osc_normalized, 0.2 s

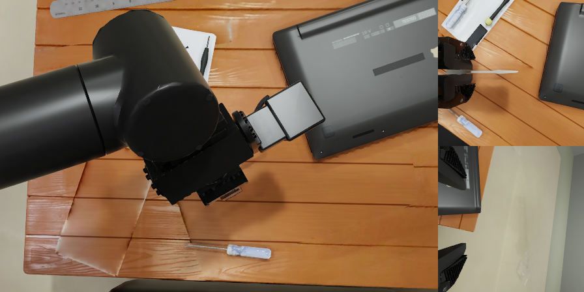R 493 -345 183, 81 20 -56, 25 -97 3, 82. L 329 56 63, 1 1 -100, -86 -52 -1, 7. Camera 284 -1 836, 10 7 -99, 2 -100 -7

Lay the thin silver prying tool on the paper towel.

[0.000, 0.000, 0.000, 0.000, 0.000, 0.000, -1.00, 0.150, 0.119, -0.004, -0.013, 0.007, 0.472, 1.00]
